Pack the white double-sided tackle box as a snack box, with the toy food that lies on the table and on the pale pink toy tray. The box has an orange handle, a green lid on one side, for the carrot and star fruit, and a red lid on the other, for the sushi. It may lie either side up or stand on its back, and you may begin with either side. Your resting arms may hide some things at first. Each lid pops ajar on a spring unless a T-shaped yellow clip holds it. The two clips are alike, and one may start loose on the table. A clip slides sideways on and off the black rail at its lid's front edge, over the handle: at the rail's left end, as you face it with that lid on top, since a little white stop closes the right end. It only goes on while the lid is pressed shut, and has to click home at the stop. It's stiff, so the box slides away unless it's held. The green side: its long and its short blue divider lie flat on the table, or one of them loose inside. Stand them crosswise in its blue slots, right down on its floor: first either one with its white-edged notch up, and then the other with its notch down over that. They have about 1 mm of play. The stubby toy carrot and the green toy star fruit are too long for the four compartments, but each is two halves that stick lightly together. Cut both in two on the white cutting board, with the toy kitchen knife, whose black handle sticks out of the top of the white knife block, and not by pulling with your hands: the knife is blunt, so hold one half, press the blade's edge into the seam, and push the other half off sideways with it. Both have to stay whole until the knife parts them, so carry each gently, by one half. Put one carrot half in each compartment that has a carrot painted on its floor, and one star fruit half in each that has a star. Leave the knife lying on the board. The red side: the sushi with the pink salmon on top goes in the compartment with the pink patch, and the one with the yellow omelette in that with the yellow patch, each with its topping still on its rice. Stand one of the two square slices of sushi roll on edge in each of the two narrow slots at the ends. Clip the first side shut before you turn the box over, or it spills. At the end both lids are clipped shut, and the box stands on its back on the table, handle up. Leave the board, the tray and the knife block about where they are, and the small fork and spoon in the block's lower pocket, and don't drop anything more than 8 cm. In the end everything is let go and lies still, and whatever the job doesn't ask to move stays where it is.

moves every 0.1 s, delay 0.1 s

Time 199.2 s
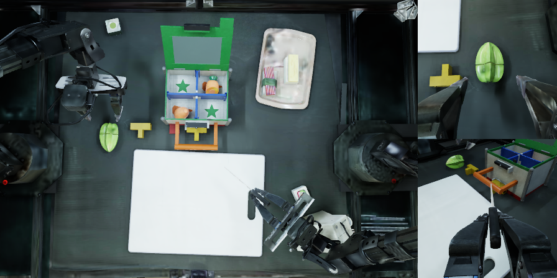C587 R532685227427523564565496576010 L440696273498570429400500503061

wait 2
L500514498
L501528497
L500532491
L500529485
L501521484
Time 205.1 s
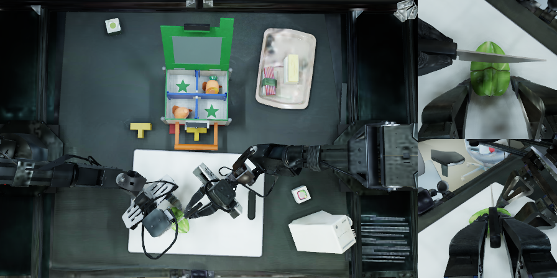C587 R491694213425524439436498577010 L482708209548569446426499433045

L503500503
L503501502
R499499500 L503501502
R497500500499500501491 L503500503
R495501500 L503501502
R495503500 L503501502
R497505500 L502501503
R498505500 L503500502
R500506500 L503500502
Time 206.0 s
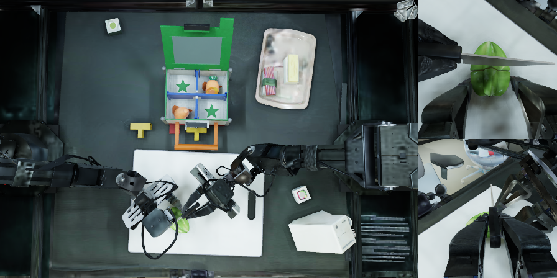C587 R489693213424522439437497577010 L482708209548569446426499433045

R500507500 L503500503
R500508500 L502501503
R500508500 L503500502
R500508499 L503500502
R500508499 L503500502
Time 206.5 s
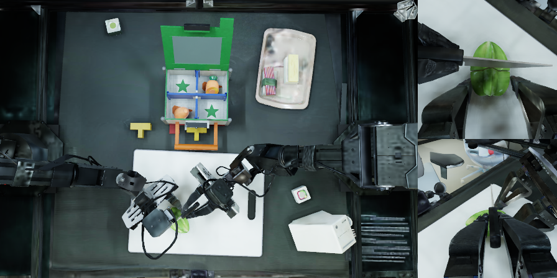C587 R489695213424522439437497577010 L482708209548569446426499433045

R500508500 L503500502
R500508500 L502501502
R500508500 L503500502
R501509499 L503500502
R500509500 L503500503
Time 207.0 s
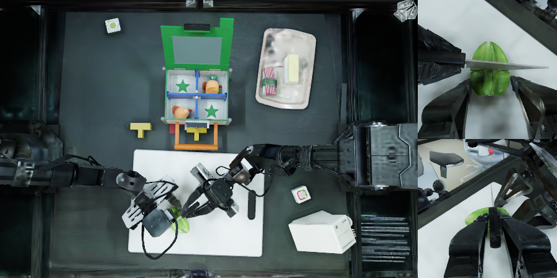C587 R489696213424522439437497577010 L482708209548569446426499433045

R500510500 L503500503
R501511501 L503501503
R500500500500500500491 L503500503
L503500503
L502501503
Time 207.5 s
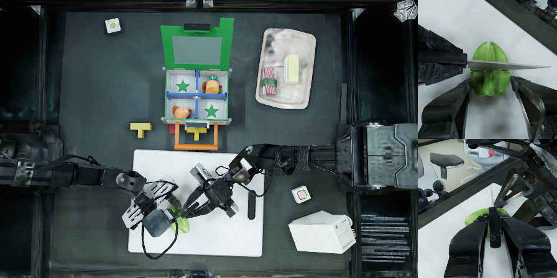C587 R489697212424520438436497577010 L482708209548569446426499433045

L503500502
R501502500 L503500503
R502503499 L503500502
R502502500500500499491 L502500502
R503503499 L503500502
R503504499501500498491 L503500502
R503504499 L503500502
R503505499 L503500502
R503507499 L502500503
R503509500 L503500502
R504509499 L503500502
R505510497 L503500502
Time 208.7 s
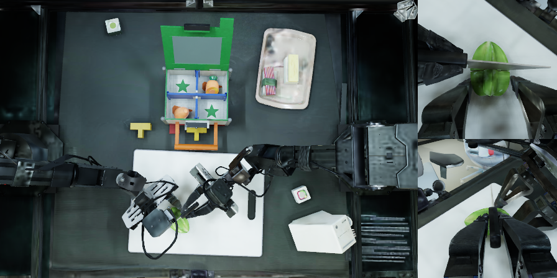C587 R489696212424521438436496577010 L482708209548569446426499433045

R508510494 L503500502
R510509492 L503501503
R512509490500500497491 L503500503
R511508491500499497491 L503500502
R509506492 L503500502
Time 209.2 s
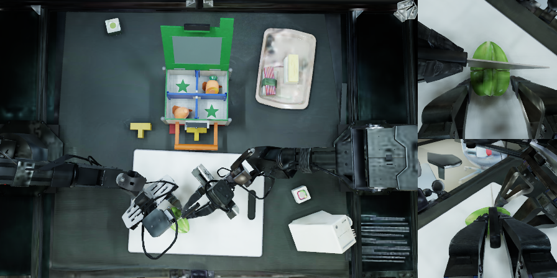C587 R490697212422521440439497579010 L482708209548569446426499433045

R508504491 L503500503
R508504491 L503501503
R507504491 L503500502
R507505491 L502501502
R507504492 L503501503
R506503492 L502501503
R503501495 L502501503
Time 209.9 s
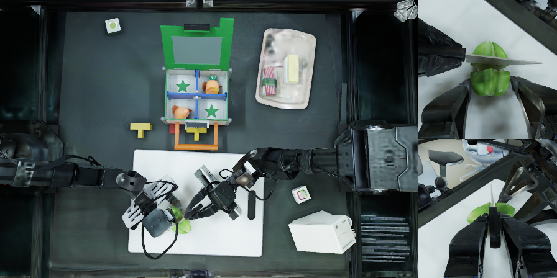C587 R492699210424522439437498578010 L482708209548569446426499433045

R498499503 L502501503
R497499507 L503500503
R497499506 L503500503
R497499506 L502501503
R497499504 L503501503
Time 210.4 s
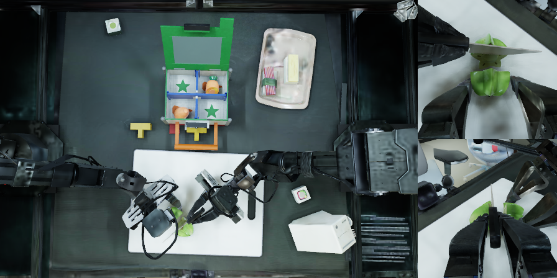C587 R493699208425523438436498577010 L482708209548569446426499433045

R498499503 L502500502
L503500503
L503501503
L503501503
R501484501 L503500503
R503470501 L502501503
R519467506 L502501503
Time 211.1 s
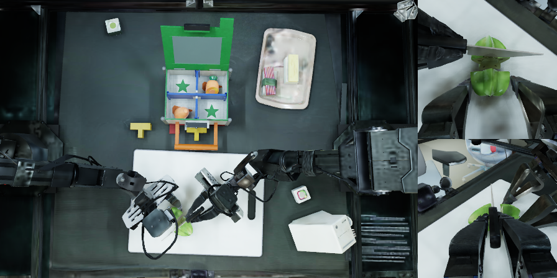C587 R492696209424522438436498577010 L482708209548569446426499433045

R536476510 L502501503
R548486514 L500488507
R552489515 L496475511
R555491515 L498462521502501497490
R556491515 L500457531503504494490
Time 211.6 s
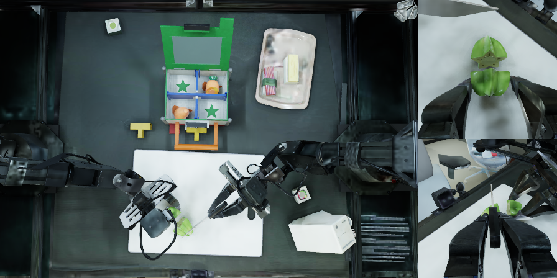C587 R508685214424522439437497577010 L481704210547570446425499433045

R549498514498500495491 L505454549508509490490
R541505514495501492491 L509450561511513488490
R515527515489505482491 L512449568515515488490
R492544516483508474491 L512449570519516488490
R484552511484507476491 L512455570522518492490
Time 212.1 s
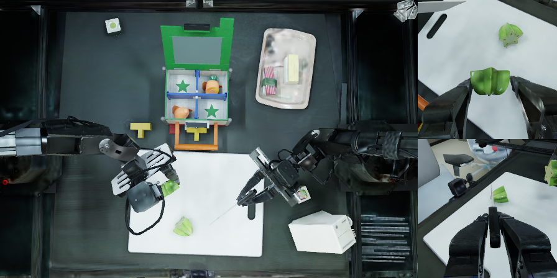C587 R523686222424525440441512580010 L482686232546572448416517449044

R484549509489505482491 L512460570524518496490
R491538505494503490491 L512470574526517502490
R496529502497501495491 L511479578527516507490
R500521499 L509490582527514512490
R500516500 L509496585526512516490
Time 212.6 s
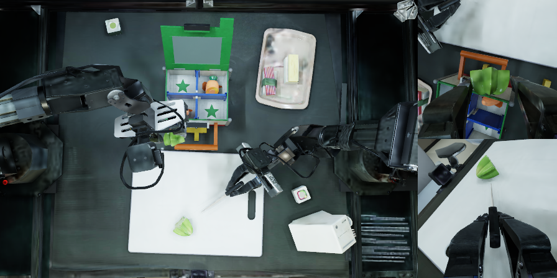C587 R518703224426532441450533580010 L486674263531589467405527484044

R501511500 L508502584525510519490
R501507499 L508504582524509520490
R501505500 L506508559518505514490
R501504499 L504512539511502508490
R501504499 L503505520506501503490
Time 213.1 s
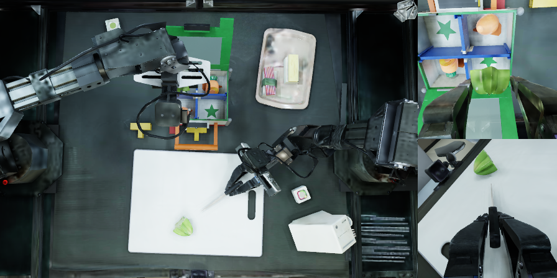C587 R518705224426532441450533580010 L489679293501600496400501504044

R501504499 L503498512
R501503499 L502494506
R501502499 L502493505
L502492504
L502492505
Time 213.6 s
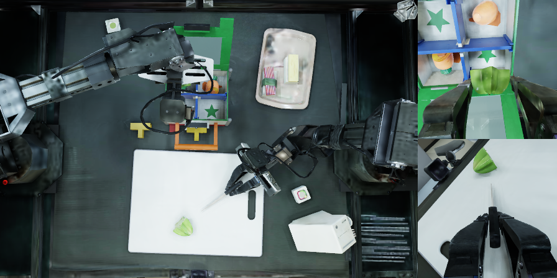C587 R518706224426532441450534580010 L489682296497600499400497504043

L502493504
L501495503
L501495501
L501496500
L500497499
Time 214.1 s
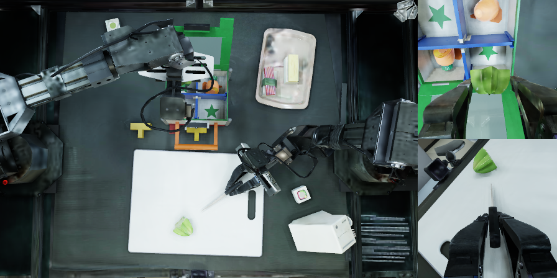C587 R518706224426532441450534580010 L489681297499600500400499504043

L500497499
L500498500
hold
hold
hold
R500500500500500501536 L500508499
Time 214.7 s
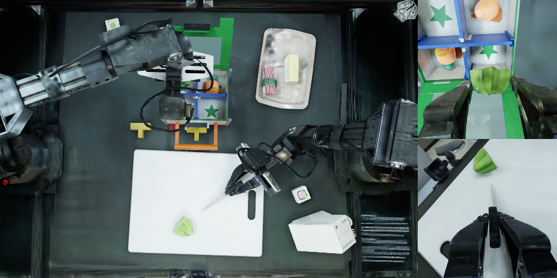C587 R518706224426532441450534580010 L490680297499600500400499504043

R500500500500500500536 L500515501
R500500501500500500528 L499522501
R500500500500500500508 L498527500
L497526499
L496525499
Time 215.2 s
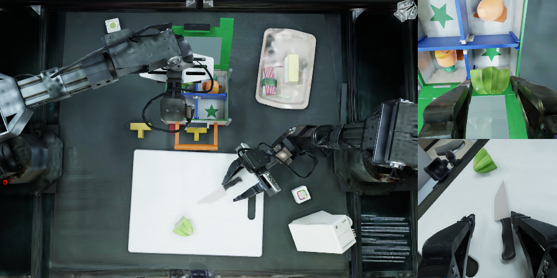C587 R518706224426532441450533580044 L490684297502600501400502504043

L496519499
L496515500
R500482499 L496512500
R500464499 L496512500
R493461496507505497500 L496511500
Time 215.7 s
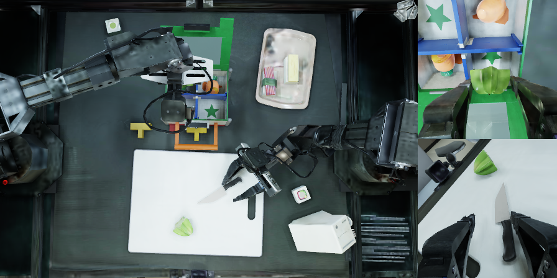C587 R518703224426532441451534580044 L490687297502600501400502504043

R487468492514509494500 L496511499
R480479484516514489506 L497508500
R473484482516519486506 L499504500
R467488484512525482507 L499503500
R465489486509528479500
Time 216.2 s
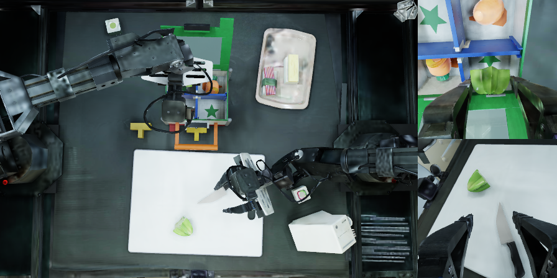C587 R510693221424553464473523593050 L490690297500600500400500504043

R467492485504531475505
R469496484502533472500
R475502479498535468505
R478505476496535466500
R479507475493534463500
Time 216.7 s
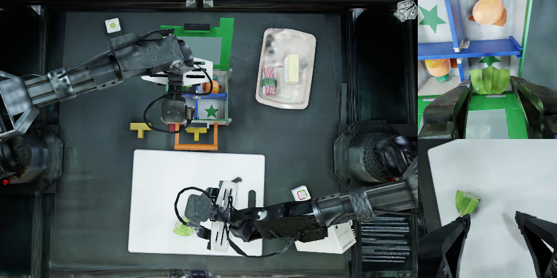C587 R497693214446584501530518594057 L490690297499600500400499504043

R477507476491533462500
R479506478490528465500
R480504483489524469500
R488499492492514481500
R493494499496506493500
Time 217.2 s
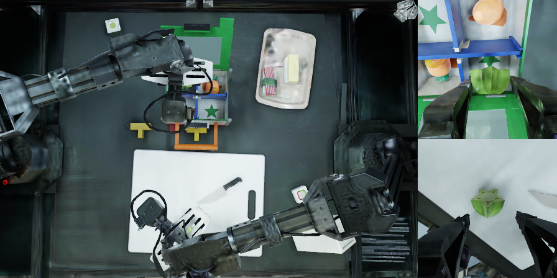C587 R489698204498600501572501570058 L490690297499600500400499504043

R497490499
R498490498
R498491499
R498491499
R499493499
